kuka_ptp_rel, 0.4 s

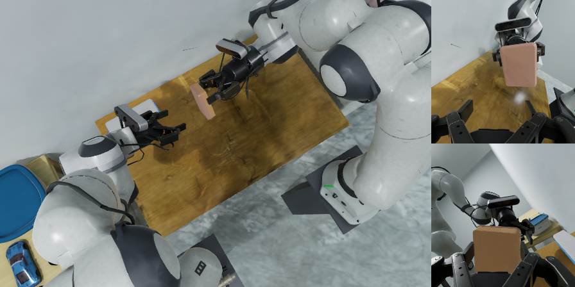R joints 14 30 -12 -126 89 77 -121, 448 -3 230, -15 98 11, 80 19 -56, 76. L joints 29 7 -29 -145 -78 117 119, 441 93 183, 6 -90 -42, -87 -26 43, 88. Camera 125 140 1103, 20 -12 -97, -51 -86 0

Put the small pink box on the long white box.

R: GRIP(36.6)
L: PTP_REL {A1 0.52, A2 1.71, A3 0.14, A4 -2.03, A5 -4.57, A6 -5.19, A7 1.46}
